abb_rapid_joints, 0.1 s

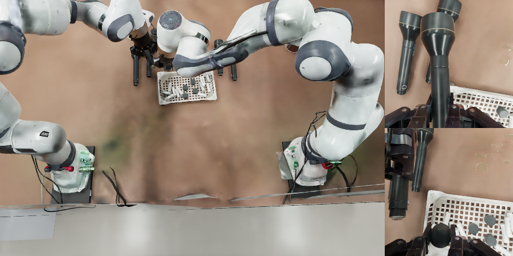R joints 38 31 24 -99 -23 136 63, 368 82 168, 15 12 -98, 18 -98 -9, 28. L joints -4 16 -34 -124 6 139 -57, 444 174 139, -5 -9 -99, 27 -96 8, 22. Camera -232 -19 1112, 31 0 -95, -3 -100 -1
T_ROB_R: MoveAbsJ [38.1,30.6,24.1,-98.8,-22.9,135.7,62.6], vmax, fine, tool0;
T_ROB_R: g_MoveTo 28.2;
T_ROB_L: MoveAbsJ [-4.5,16.5,-33.8,-123.8,6.2,138.7,-56.7], vmax, fine, tool0;
T_ROB_L: g_MoveTo 21.6;

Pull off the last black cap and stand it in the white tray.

T_ROB_R: MoveAbsJ [36.0,32.3,23.7,-99.0,-20.6,132.3,61.5], vmax, fine, tool0;
T_ROB_R: g_MoveTo 0.5;
T_ROB_L: g_MoveTo 0.4;
